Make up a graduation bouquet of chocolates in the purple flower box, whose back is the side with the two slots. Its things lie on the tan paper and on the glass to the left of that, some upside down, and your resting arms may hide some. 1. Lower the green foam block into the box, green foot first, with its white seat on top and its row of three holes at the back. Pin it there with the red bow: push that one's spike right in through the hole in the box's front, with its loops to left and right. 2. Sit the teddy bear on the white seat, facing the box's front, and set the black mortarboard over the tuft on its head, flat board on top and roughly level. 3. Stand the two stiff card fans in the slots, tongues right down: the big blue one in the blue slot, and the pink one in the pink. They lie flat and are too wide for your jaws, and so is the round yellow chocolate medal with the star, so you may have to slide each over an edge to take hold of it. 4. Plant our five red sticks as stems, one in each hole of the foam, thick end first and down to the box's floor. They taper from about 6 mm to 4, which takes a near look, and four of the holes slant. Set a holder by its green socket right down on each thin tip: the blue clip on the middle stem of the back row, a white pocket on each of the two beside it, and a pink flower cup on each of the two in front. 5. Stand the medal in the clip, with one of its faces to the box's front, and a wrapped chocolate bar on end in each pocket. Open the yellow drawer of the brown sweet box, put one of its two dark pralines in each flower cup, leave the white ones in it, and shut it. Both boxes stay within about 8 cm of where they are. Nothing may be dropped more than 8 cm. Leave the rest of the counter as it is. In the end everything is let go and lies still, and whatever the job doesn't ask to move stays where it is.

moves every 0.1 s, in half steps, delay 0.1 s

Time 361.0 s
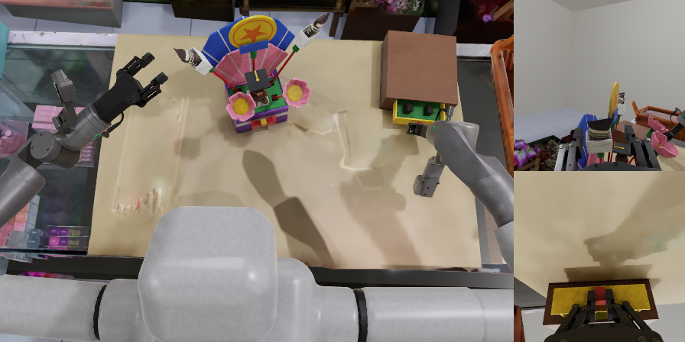C573 R597749354506586550401500512012e618680246 L454685362579471554552484416052e362683259

R496504466
R498504472
R497504474
R496504472
R497504482500500500519
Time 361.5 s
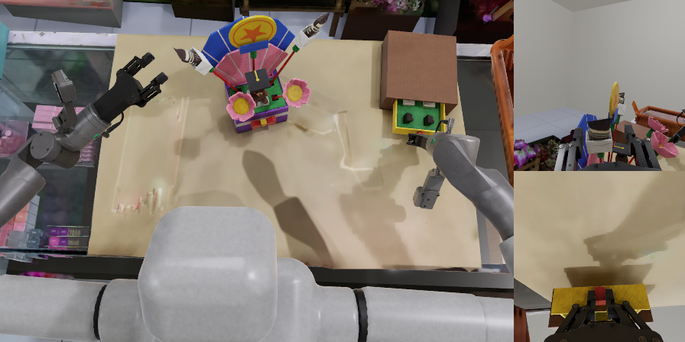C573 R596749347506586550401500512012e618675242 L454685362579471554552484416052e362683259

R498504492500500500519
R500504498498500500516
hold
hold
hold
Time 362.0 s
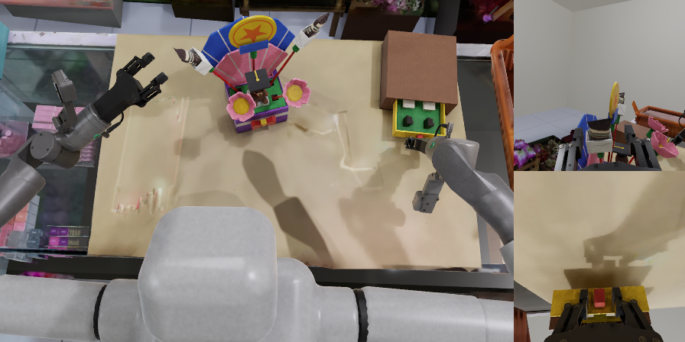C573 R596750346506586550401500512030e618674240 L454685362579471554552484416052e362683259

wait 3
R500490498
R500478496
R500466498
R500462500
R500450504
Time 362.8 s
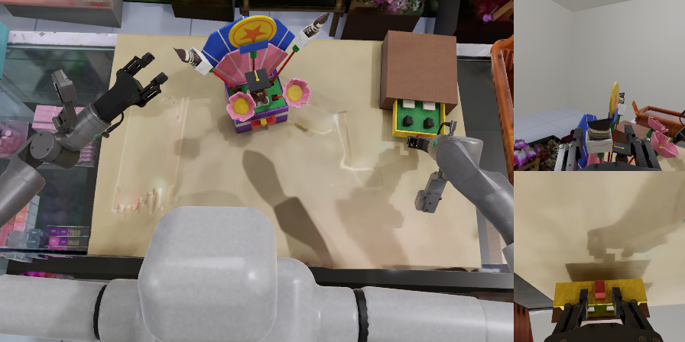C573 R596745345506587549401500512030e618673239 L454685362579471554552484416052e362683259

R502438506
R502456508
R504480506
R502496502
hold
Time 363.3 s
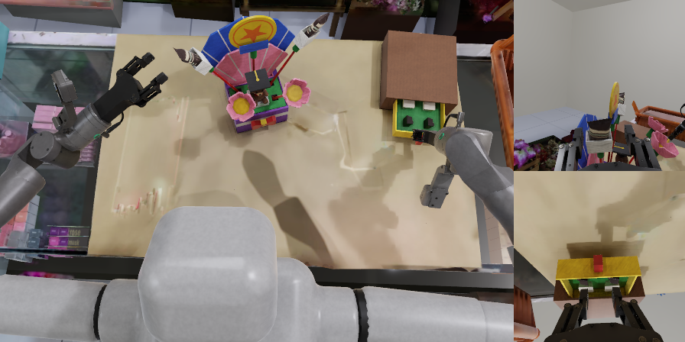C573 R596737346506587550401500512030e618672239 L454685362579471554552484416052e362683259

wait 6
R502500500e500496498
R512500499500502500500e498490496
R524502499500504500500e498480496
R532502502500506500500e496472498
R532502504498506500500e496466504
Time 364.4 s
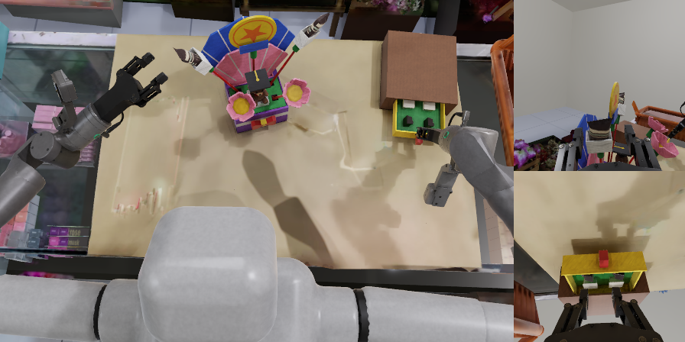C573 R600736347507586550401500514030e617669239 L454685362579471554552484416052e362683259

R530502508e493462510
R521502511e493462516
R515502513e493468518
R507504512498498500500e495476518
R502504508e497484512
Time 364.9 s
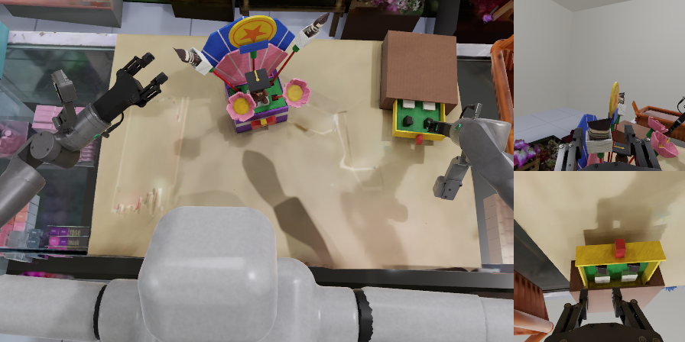C573 R604735350507586550401499515030e616662241 L454685362579471554552484416052e362683259

R502504502e498492506
hold
hold
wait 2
R500512504
R499522510
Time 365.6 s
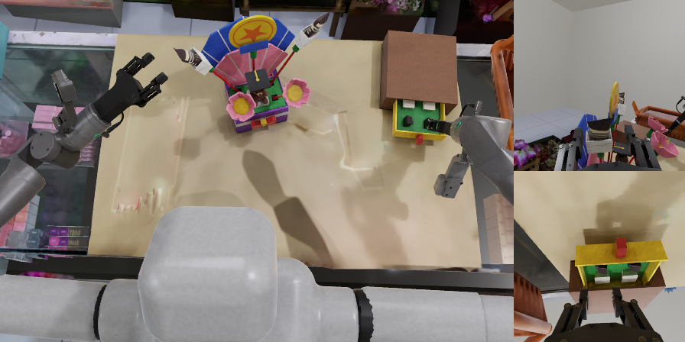C573 R604736351507587550401500514030e616663243 L454685362579471554552484416052e362683259

R497530512500504500500
R497530512
R495528512
R499528512
R499530512498502500500
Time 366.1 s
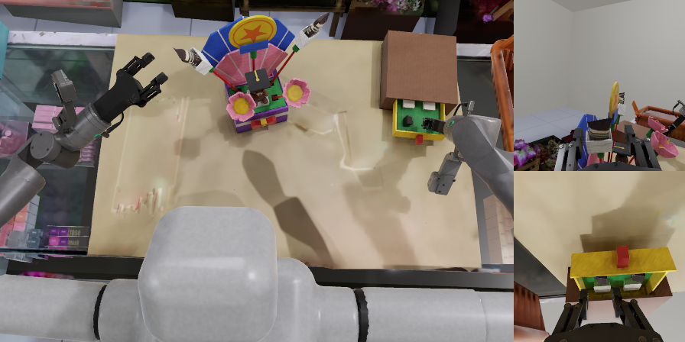C573 R604742355508586550401500516030e617670246 L454685362579471554552484416052e362683259

R502534508e493454528
R502528504
R504526504
R504524508
R504518504500500500493
